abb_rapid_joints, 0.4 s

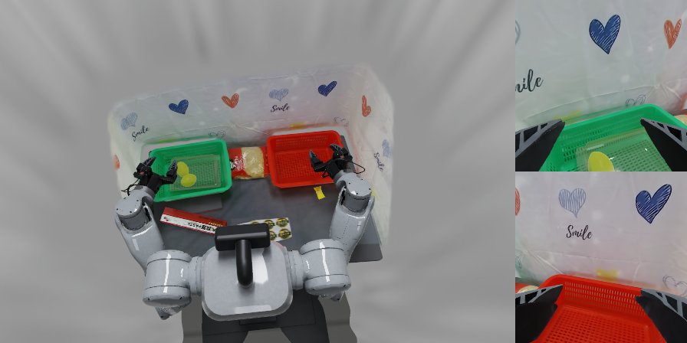R joints -95 -80 123 -128 0 49 48, 458 -304 239, 92 26 -29, 26 -96 -1, 79. L joints 96 -77 -121 -127 -4 47 -44, 458 307 238, 93 -25 -28, -26 -97 0, 79. Camera -109 -36 1195, 46 -1 -89, -7 -100 -2
T_ROB_R: MoveAbsJ [-94.8,-79.7,123.0,-127.6,0.3,49.0,48.1], vmax, fine, tool0;
T_ROB_R: g_MoveTo 78.8;
T_ROB_L: MoveAbsJ [96.4,-76.8,-120.6,-126.8,-3.9,47.5,-44.4], vmax, fine, tool0;
T_ROB_L: g_MoveTo 78.8;

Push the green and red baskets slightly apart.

T_ROB_R: MoveAbsJ [-93.2,-68.9,115.5,-126.0,-2.8,51.6,52.5], vmax, fine, tool0;
T_ROB_L: MoveAbsJ [95.5,-63.6,-119.2,-121.3,-3.3,47.9,-52.3], vmax, fine, tool0;
